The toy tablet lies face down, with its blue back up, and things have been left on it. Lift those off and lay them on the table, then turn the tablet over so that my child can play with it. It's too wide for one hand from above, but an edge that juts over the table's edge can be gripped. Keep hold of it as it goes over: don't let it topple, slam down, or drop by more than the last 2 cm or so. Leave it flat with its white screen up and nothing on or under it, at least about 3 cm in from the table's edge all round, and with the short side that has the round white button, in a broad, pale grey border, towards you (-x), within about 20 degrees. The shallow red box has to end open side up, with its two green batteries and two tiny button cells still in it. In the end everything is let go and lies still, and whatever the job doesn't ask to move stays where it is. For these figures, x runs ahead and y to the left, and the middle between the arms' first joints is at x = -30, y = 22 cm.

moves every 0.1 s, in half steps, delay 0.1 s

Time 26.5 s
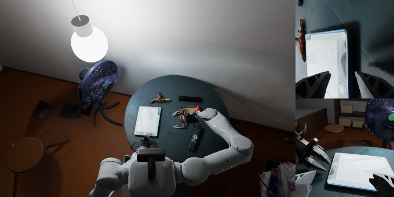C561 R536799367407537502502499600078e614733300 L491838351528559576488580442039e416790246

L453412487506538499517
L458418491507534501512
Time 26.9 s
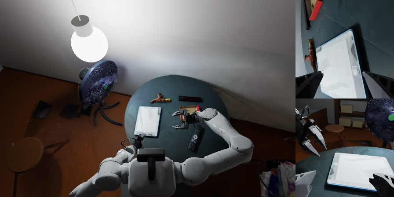C561 R536799367407537502502499600078e614733300 L483826347544559568476581446056e398777247

L492474504506508499500
L499484507
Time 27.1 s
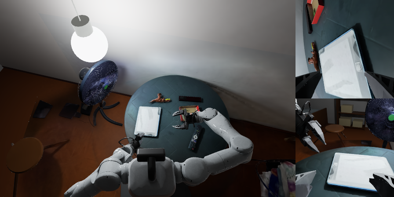C561 R536799367407537502502499600078e614733300 L481823347547558566473581448060e395773248

L503488505
L503488505
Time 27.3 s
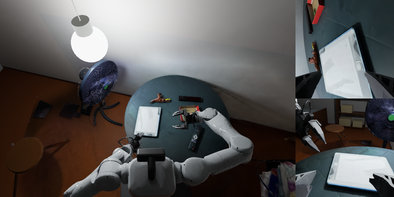C561 R536799367407537502502499600078e614733300 L481823346547558566473581448060e394773248

L503488505
L502488507
L501492506
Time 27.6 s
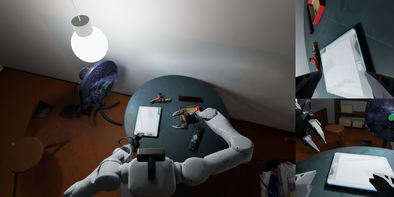C561 R536799367407537502502499600078e614733300 L481823347548558566473581449060e394773248

L500496503
L502496501
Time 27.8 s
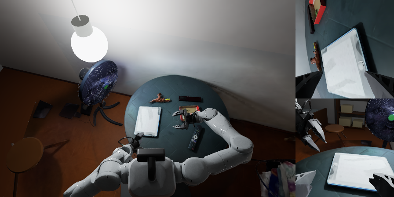C561 R536799367407537502502499600078e614733300 L481822347548557567473582449060e394773248

hold
hold
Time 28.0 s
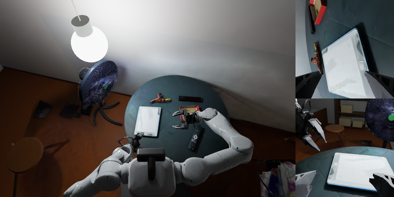C561 R536799367407537502502499600078e614733300 L482822347548557567473582450060e394773248

hold
hold
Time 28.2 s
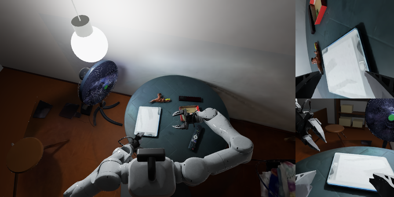C561 R536799367407537502502499600078e614733300 L482822347548557567473582450060e394773248

hold
hold
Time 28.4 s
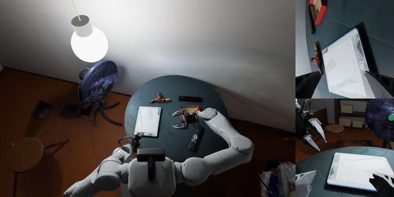C561 R536799367407537502502499600078e614733300 L482822347548557567473582450060e394773248

hold
hold
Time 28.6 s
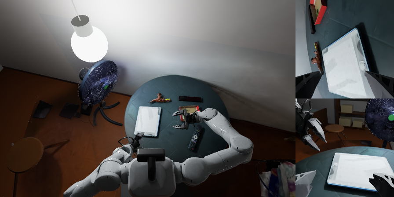C561 R536799367407537502502499600078e614733300 L482822347548557567473582450060e394773248

hold
hold
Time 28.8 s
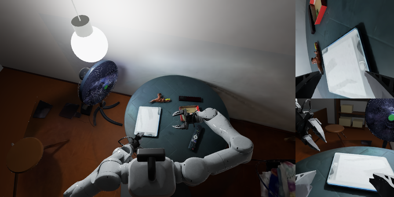C561 R536799367407537502502499600078e614733300 L482822347548557567473582450060e394773248

hold
hold
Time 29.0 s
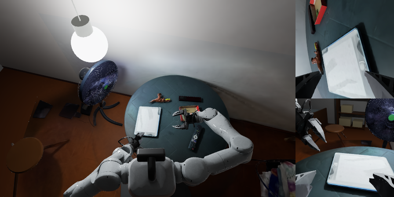C561 R536799367407537502502499600078e614733300 L482822347548557567473582450060e394773248

hold
hold
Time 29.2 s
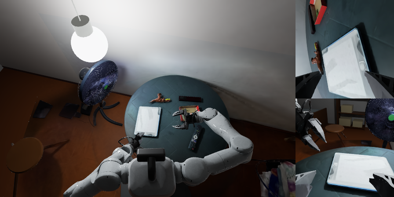C561 R536799367407537502502499600078e614733300 L482822347548557567473582450060e394773248

done
